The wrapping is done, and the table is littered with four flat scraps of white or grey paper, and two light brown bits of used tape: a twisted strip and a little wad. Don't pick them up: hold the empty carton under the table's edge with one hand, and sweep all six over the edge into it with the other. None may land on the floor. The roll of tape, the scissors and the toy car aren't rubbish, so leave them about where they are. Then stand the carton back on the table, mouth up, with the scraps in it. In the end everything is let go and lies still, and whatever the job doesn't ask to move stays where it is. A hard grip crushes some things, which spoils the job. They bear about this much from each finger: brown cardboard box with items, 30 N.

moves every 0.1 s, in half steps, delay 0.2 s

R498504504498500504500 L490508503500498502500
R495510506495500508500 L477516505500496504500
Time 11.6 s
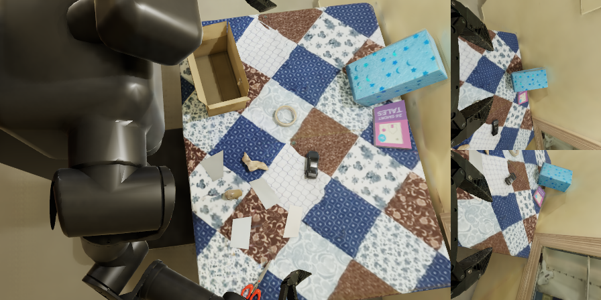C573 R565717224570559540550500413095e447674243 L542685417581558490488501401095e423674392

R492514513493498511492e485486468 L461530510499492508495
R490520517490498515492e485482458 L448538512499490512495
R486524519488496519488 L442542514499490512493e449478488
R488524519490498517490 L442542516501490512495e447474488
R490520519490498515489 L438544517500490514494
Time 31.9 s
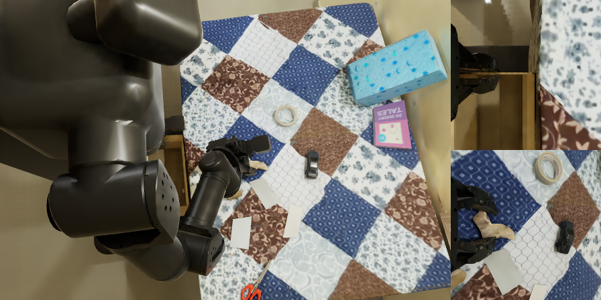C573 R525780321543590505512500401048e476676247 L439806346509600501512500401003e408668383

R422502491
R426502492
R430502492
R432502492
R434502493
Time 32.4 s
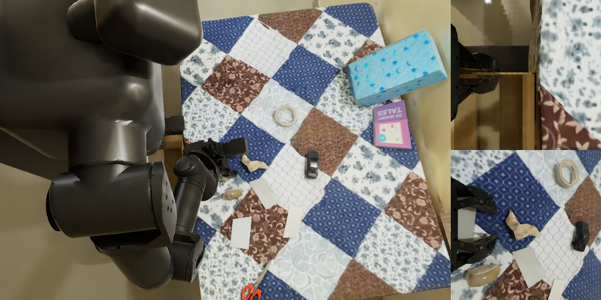C573 R508780319543590506512500401048e467676243 L439806346509600501512500401003e408668383

R437502491
R439502491
R441502491
R440502493
R440502493
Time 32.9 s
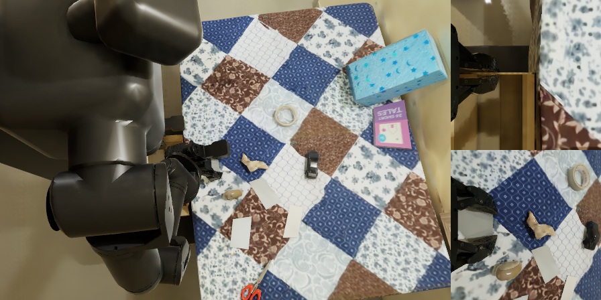C573 R496780317543590506512500401048e460675241 L439806346509600501512500401003e408668383

R443502492
R447502490
R447502490497502506500
R447500492497502508500
R446500494499500512500
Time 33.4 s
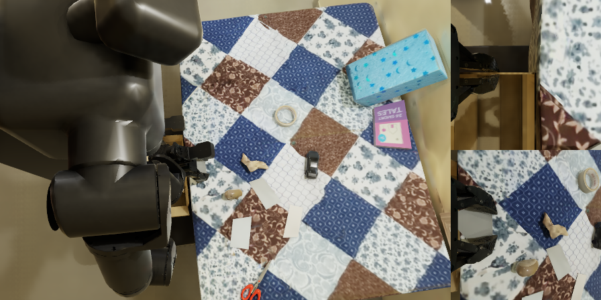C573 R484780316543590505512500401048e455674240 L439806346509600501512500401003e408668383

R444500496500500514500
R451500492498500514500
R451498492498500514500
R453498493498500514500
R453498493498500514500
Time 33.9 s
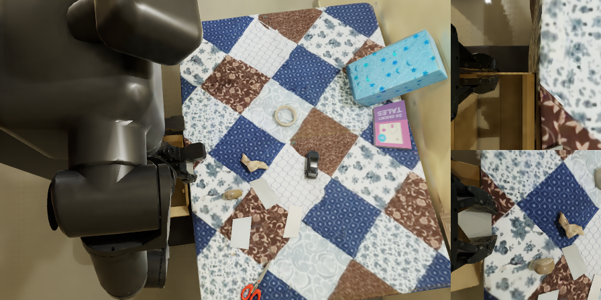C573 R473780314534594504512500401048e452674238 L439806346509600501512500401003e408668383

R468480496499500508500
R482462498
R500438502
R512422503
R509448505
